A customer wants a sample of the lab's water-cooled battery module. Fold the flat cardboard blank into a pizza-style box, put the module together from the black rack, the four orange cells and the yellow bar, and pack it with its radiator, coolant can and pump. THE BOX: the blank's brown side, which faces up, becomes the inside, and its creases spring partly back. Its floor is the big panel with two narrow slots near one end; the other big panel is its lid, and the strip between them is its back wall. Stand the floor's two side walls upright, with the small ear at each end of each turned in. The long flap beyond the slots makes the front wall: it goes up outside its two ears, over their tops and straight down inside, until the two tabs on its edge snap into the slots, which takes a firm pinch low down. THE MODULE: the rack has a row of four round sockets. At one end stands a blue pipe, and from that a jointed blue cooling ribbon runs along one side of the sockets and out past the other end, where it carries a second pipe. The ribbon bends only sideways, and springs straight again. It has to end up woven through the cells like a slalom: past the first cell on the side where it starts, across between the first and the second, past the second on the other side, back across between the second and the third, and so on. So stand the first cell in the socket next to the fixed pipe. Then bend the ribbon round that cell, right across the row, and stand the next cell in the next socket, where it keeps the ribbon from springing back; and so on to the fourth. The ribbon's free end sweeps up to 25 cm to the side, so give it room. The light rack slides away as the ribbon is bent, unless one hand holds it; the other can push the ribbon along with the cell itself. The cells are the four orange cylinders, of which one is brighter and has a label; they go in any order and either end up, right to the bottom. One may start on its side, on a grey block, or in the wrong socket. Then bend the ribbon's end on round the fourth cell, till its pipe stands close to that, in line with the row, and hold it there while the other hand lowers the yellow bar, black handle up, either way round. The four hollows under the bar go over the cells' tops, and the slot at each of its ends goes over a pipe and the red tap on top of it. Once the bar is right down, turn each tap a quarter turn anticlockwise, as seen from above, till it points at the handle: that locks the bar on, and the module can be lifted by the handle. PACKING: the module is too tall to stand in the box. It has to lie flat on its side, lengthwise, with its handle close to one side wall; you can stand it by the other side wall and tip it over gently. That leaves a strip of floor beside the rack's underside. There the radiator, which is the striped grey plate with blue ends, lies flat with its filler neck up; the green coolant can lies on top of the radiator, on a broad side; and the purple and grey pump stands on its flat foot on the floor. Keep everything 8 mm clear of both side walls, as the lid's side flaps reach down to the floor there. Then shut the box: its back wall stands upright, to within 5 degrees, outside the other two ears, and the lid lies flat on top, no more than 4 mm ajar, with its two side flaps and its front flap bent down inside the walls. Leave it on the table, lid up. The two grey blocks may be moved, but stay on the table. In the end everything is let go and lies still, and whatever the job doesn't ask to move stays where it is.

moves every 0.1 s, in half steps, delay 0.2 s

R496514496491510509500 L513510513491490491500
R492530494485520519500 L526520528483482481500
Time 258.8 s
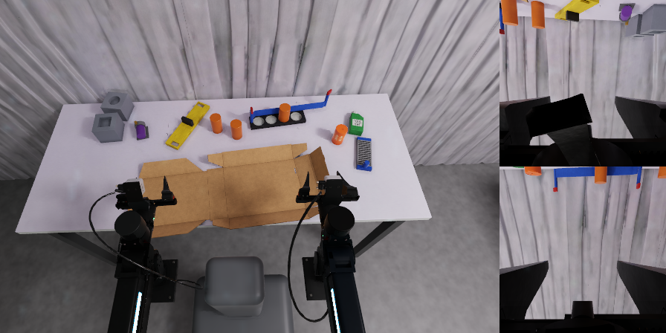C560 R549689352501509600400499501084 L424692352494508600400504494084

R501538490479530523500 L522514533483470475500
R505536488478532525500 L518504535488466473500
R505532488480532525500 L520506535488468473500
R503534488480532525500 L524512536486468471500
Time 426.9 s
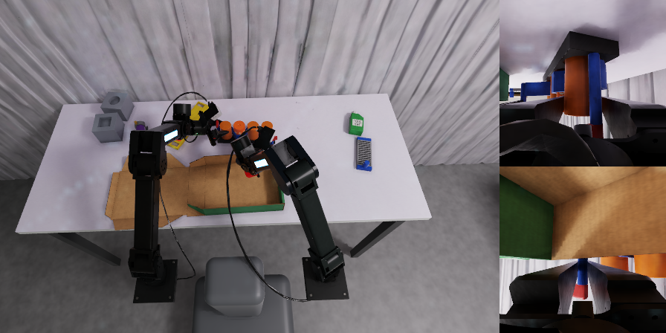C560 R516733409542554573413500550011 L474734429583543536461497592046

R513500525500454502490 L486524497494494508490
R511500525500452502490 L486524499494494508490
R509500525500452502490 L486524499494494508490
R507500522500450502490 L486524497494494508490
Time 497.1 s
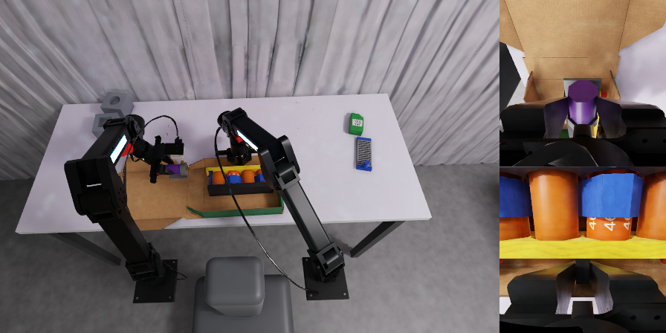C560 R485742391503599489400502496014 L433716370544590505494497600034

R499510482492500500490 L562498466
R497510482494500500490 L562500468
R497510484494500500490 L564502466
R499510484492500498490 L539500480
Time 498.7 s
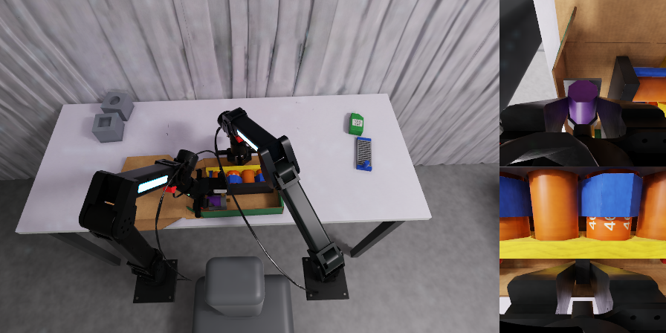C560 R485742391503599488400502496014 L465735348546588503494500600034

R499510484494500498490 L497532512
R499510484494500498490 L497526510
R499510484494500498490 L496522508
R499510484494500498490 L494520504502498504490
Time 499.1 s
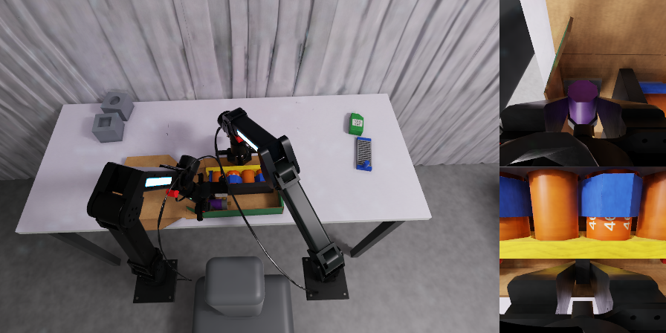C560 R485742391503599489400502496014 L465742349547588504494499600034

R499510484494500498490 L490516497498500506490
R499510484494500498490 L488514493498500508490
R499508484 L491512491498500506490
R499506484 L491512491498500506490
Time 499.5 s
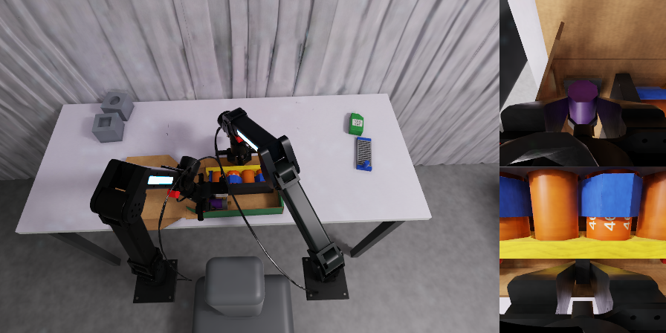C560 R485742391503599488400502496014 L465744350546589505493498600034

R497502484 L491510491
R497500484 L491510491
R497498482 L491510491
R497498482494500500490 L493510492
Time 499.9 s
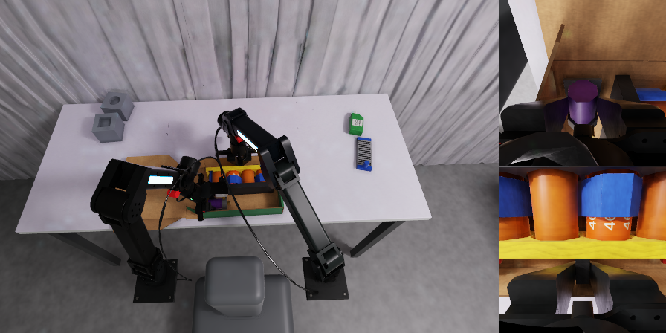C560 R485742391503599488400502496014 L464744350546589505493498600034

R497498478494500500490 L492510494
R497498476494500500490 L492508496
R498498474492500500490 L492508496
R496498474492500500490 L494506496
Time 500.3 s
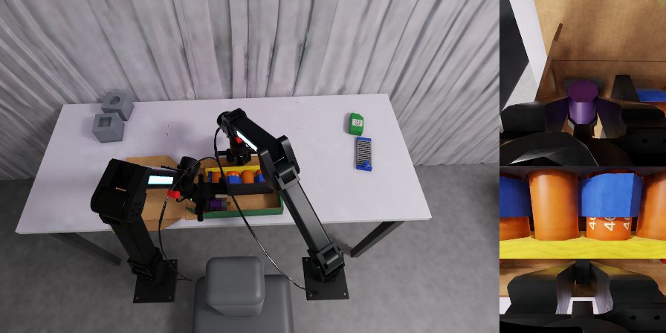C560 R485742390503599489400502496014 L464745349545589504493499600034

R498500474490500499490 L494506496
R498498474490500499490 L494506496
R498500474490500499490 L494506498
R497502476490500499490 L494506498
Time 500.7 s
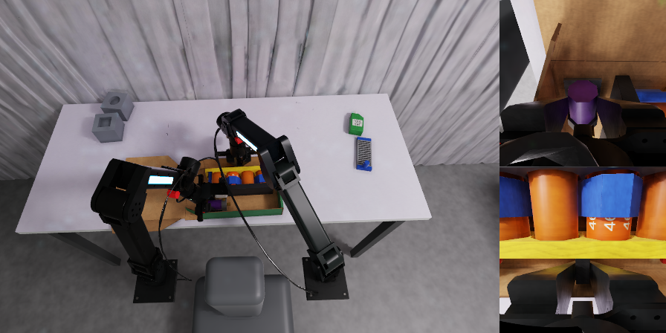C560 R485742390503599489400502496014 L464745349545589504493499600034

R497504476492500500490 L494506498
R499506478492500498490 L494506498
R499510480492500498490 L494504498
R499510480492500498490 L496504498
R499510480492500498490 L498502502502500500490
R499510480492500498490 L500498504
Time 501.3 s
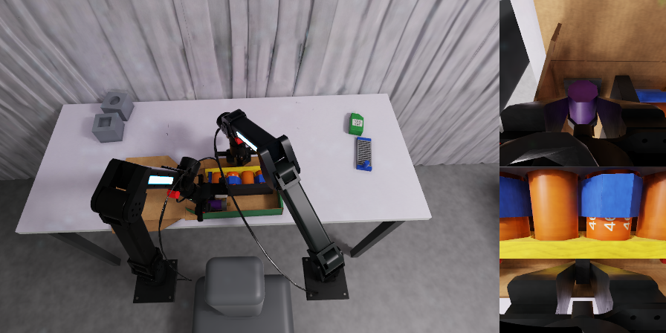C560 R485742390502599490400502496014 L464745349545589504493499600034

R499510480492500498490 L502498504
R499510480492500498490
R499510482492500498490
R499508482492500498490
R499508482492500498490
R499508482492500500490
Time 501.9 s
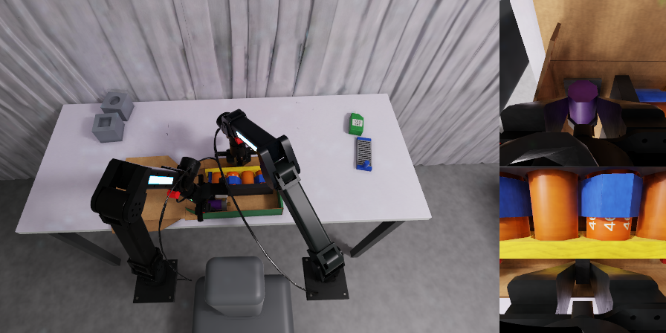C560 R485742390503599489400502496014 L464745349545589505493498600034

R499508482492500500490
R499508482494500500490
R501506484494500500490 L498502498
R503502486492500500490 L496504494498500502490
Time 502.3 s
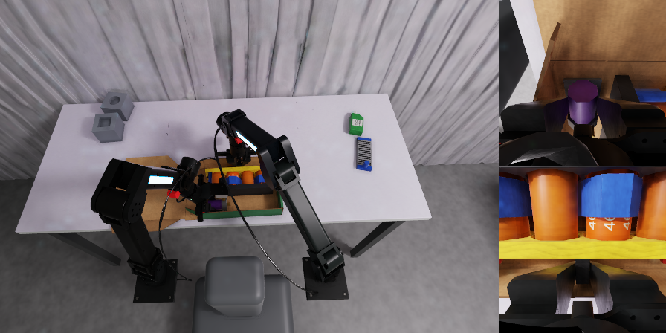C560 R485742390503599489400502496014 L464745349545589504493499600034

R505498488492498500490 L496506492496500504490
R505494488492498500490 L494506492496500504490
R505488488494500500490 L494506492
R505484488494500498490 L494506492
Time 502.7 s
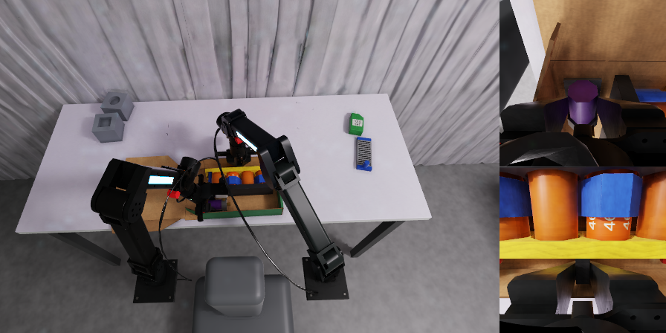C560 R485742390503599489400502497014 L464745349545589504493499600034

R505480488494500500490 L494506492
R505476488 L494506492
R504476494 L494506492
R506478496 L494506492
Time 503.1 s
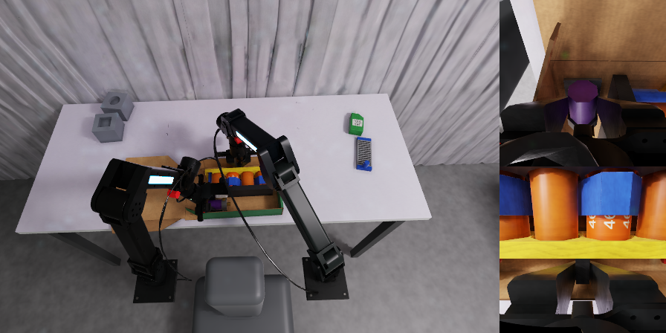C560 R485742388503599487400503497014 L464745349545589504493499600034

R506478498 L496506492
R506478498 L496506492
R506478498 L496504492
R506478498 L496504492
R506478498 L496504492
R506478500 L496506492
R504480500 L496506492
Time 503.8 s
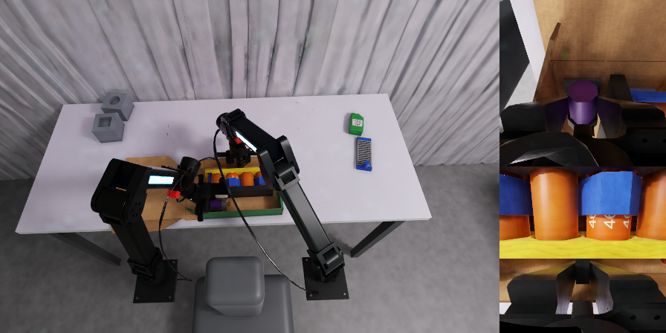C560 R485742388503599486400503497014 L464745349545589504493499600034

R504484500 L496504492
R502486500 L496504492
R502486500 L496504492
R502488500 L496504492
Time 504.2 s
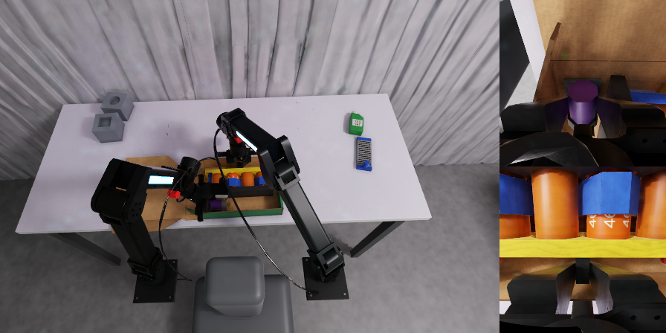C560 R485741388503599486400503497014 L464745349545589504493499600034

R502488500 L496504492
R500488502 L496506492
R498488504 L496506492
R496488504 L496504492
R496494504502500502490 L496504492
R496498502 L496506492
R496498504 L496506492
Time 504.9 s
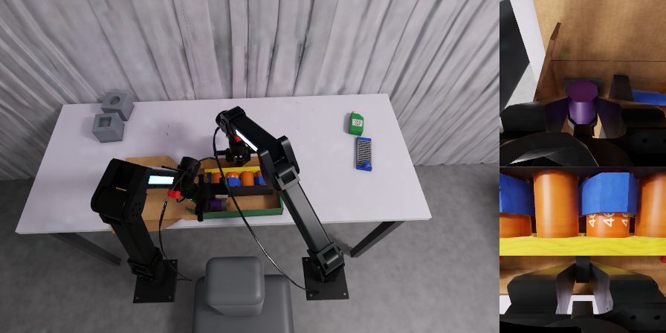C560 R484739388503599486400503497014 L464745349545589504493499600034

R498498506 L496504492
R498502508504500500490 L496504492
R498506508506500500490 L496504492
R499510512508498500490 L496504492
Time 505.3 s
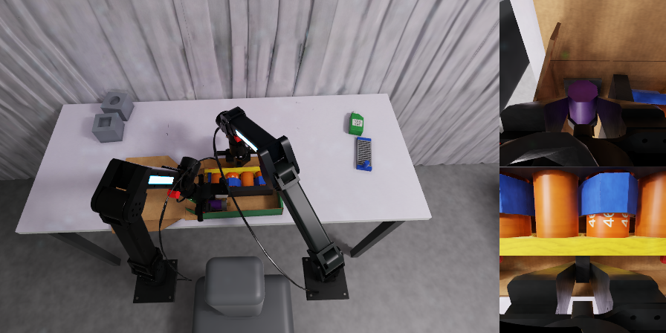C560 R484740388503599486400503497014 L464745349545589504493499600034

R499506510508498500490 L496504494
R500506508 L496504494
R500508508 L498502496
R500512508 L500500498500500500490
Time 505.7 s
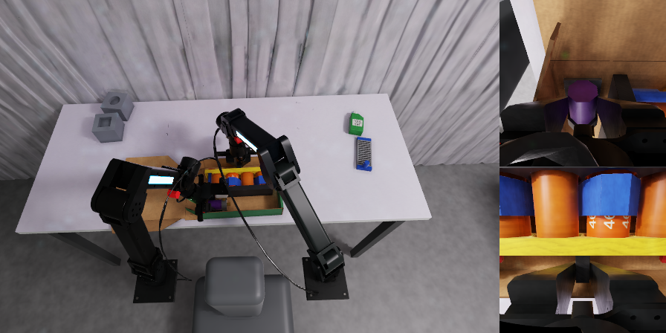C560 R485741389503599488400503497014 L464745349545589504493499600034

R500510508
R500510508
R500510508
R500510508
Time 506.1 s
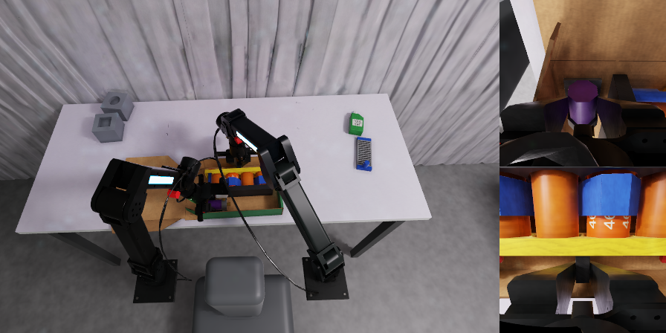C560 R484741389503599489400502497014 L464745349545589504493499600034

R500510508
R500510508
R500510508
R500508508
R500508506
R500506506
R500504506
R500504506
R500504504
R500504506
R500504506
R500504504
R500504506
R500504506
R500504504
R500504504
R500504506
R500504506
R500504504
R500504504
R500504506
R502502506502500498522 L500500498498500500514
R502498508502500498522 L500500498498500500508
R503490510504500498517 L500498498500500500506
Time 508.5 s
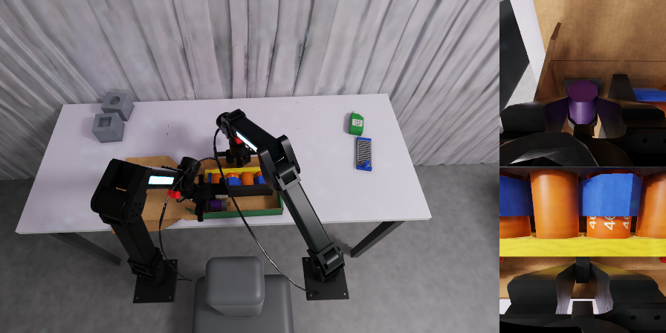C560 R484741389503599489400502496016 L464745349544589504493498600035

R506482508 L502498496
R508448504 L502474496
R506412502 L504450498
R530416504 L508428502
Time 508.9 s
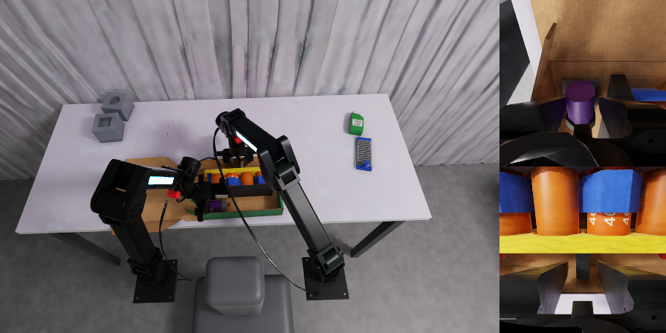C560 R484740389503599489400503496035 L463744349543590504493499600041

R556440501504504498500 L509416511504500494500
R556470503504504496500 L509432515506500494500
R561482512506506498500 L498460506506500504488
R568488510508506498500 L484478495505502512488
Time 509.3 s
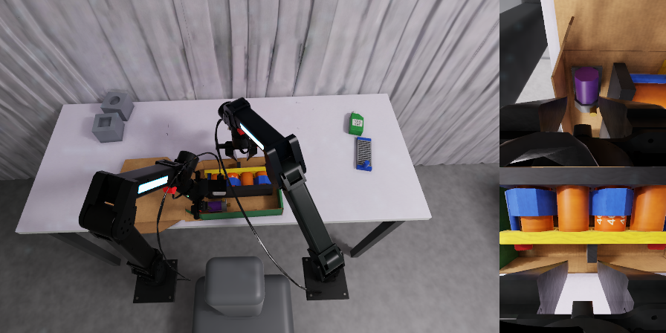C560 R489727389503599490400503497035 L462733347541591502493501600041

R576488509508506498500 L476480495507502516493
R549488513508504500500 L490484505508500506500
R551490513508504500500 L488488503507500508487
R560490510510504501500 L480490497509500513487
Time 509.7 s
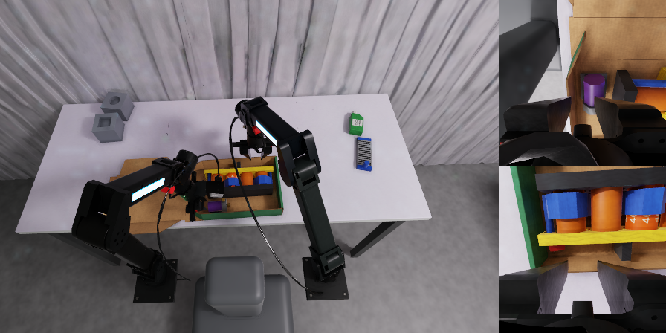C560 R502725389503600492400503501035 L458730343530595500493502600030

R575486511510504499500 L474490492509502519493
R553488515508504498500 L488490503507500510500
R553490511508504498505 L488492503507500510490
R560490506508504498505 L482492499509500513490
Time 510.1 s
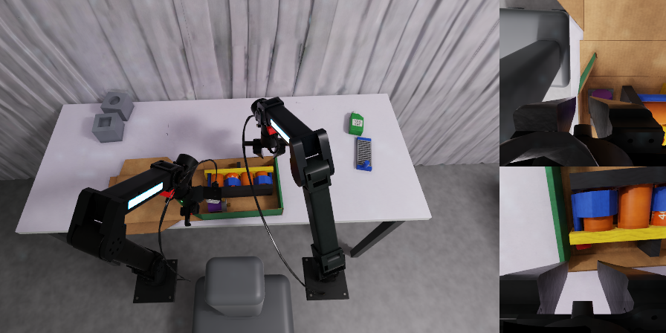C560 R513724389503600494400503504035 L452730339518598500494501600018

R578486509508506498500 L474492492509500517500
R555488513508504498500 L488492503507500508500
R554490509508502498500 L497506510508500502495
R560490506508502498500 L503520514508500500495
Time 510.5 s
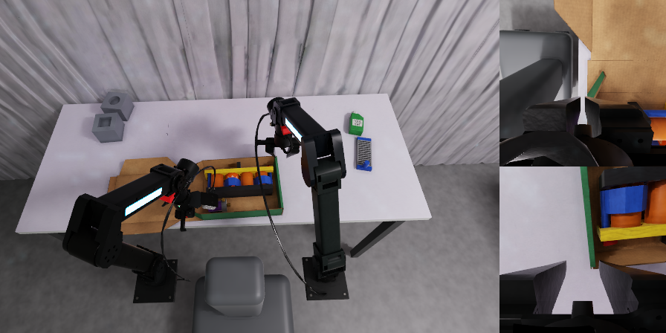C560 R526723389503600497400504508039 L445730334503600500494501600005

R578488509508506498500 L503526514508500500500
R555490511508504498500 L509514521510500497500
R552494509508502498500 L512516529510500493500
R560494508508502498500 L516526535510500493500
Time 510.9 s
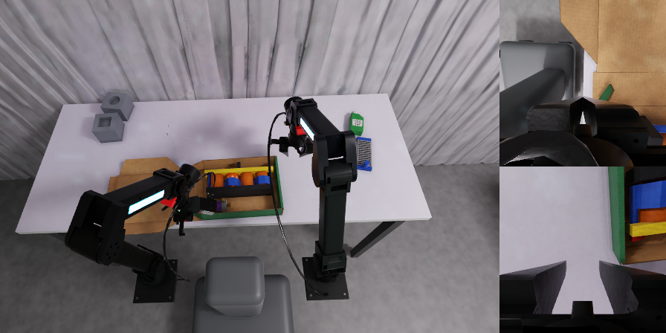C560 R536722389503600499401503510039 L443735332499600499495501600000

R580494509508506498500 L518532537511500491500
R556494509506506498500 L518518533511500491500
R552496507506504498505 L521502545511500491500
R560500506508502500505 L525496558509500491500
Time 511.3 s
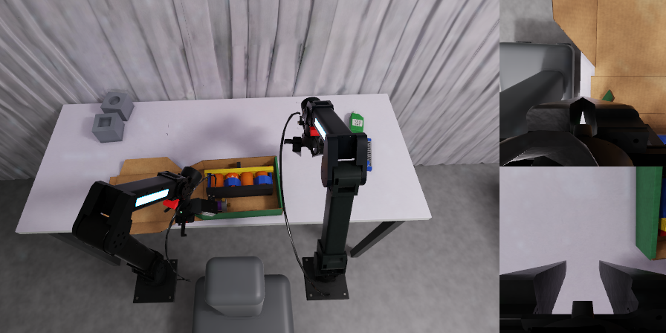C560 R547723389504600501401504512040 L443741334498600499494501600000

R580500507508506498500 L526494568511502491500
R556496509508504498500 L521494551511502491500
R550500509508502498500 L527492546509502491500
R560504508508502498500 L537492546509500491500
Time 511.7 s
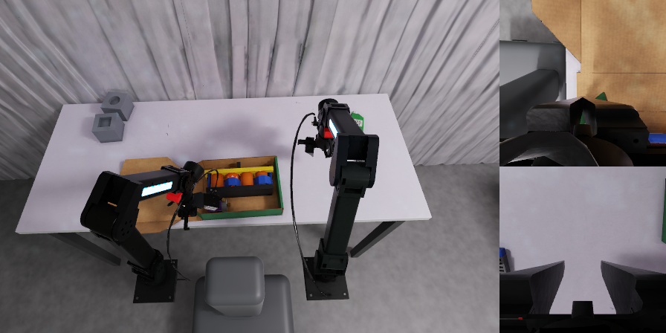C560 R559724389504600503401503516044 L444741340498600499494501600000

R580504507508506498500 L543494549511500491500
R554502507506504498500 L534494538509500491500
R550506505506502500500 L522490529509500491500
R560508508506502500500 L517484523509500491500
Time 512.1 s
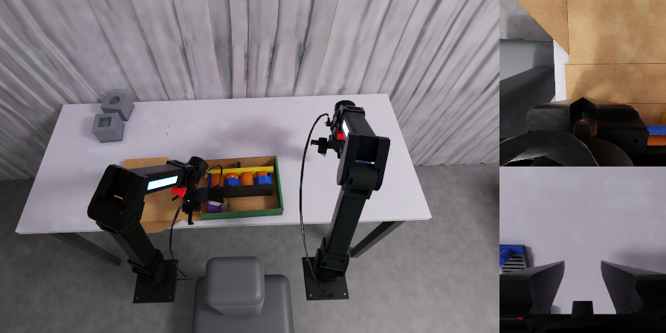C560 R570725390505600506402504518044 L447741344498600499495500600000

R580510505506506498500 L515482523509500491500
R556504507506504498500 L515484523509500491500
R552502509506502498500 L513466525508500493500
R562504510508504498500 L510444527508500493500
